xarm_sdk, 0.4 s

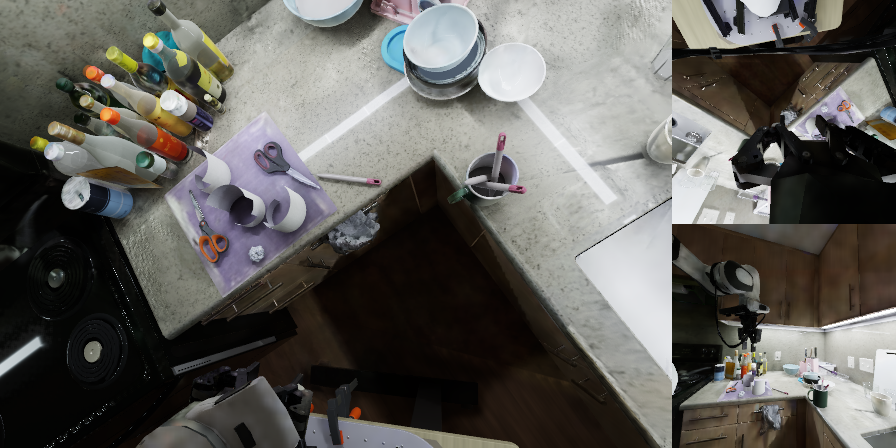R 317 11 348, 13 5 -99, 19 98 8, 58. Camera 450 -201 852, 14 26 -96, 3 -97 -26
arm.set_servo_cartesian([316.6, 10.6, 348.2, 175.4, 6.8, 168.6])
arm.set_gripper_position(554)

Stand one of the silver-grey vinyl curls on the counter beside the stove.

arm.set_servo_cartesian([369.2, 31.8, 313.4, 176.0, 4.8, 168.4])
arm.set_gripper_position(362)
